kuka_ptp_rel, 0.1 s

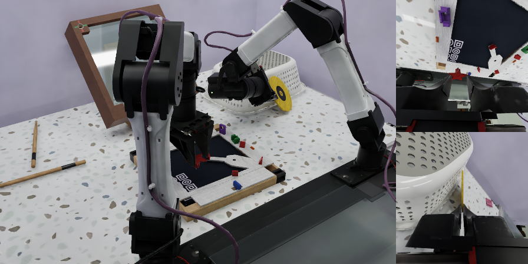R joints 25 121 77 -59 73 65, 357 -311 64, 33 -90 -29, -67 -43 61, 4. L joints -44 92 70 -67 0 -59, 174 98 103, 1 -2 -100, 28 -96 3, 40. Camera -515 570 654, 71 -49 -51, -57 -82 0

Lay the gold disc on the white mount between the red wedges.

R: PTP_REL {A1 0.05, A2 -0.96, A3 -0.77, A4 0.60, A5 -0.02, A6 -0.45}
R: GRIP(0.0)
L: GRIP(0.0)
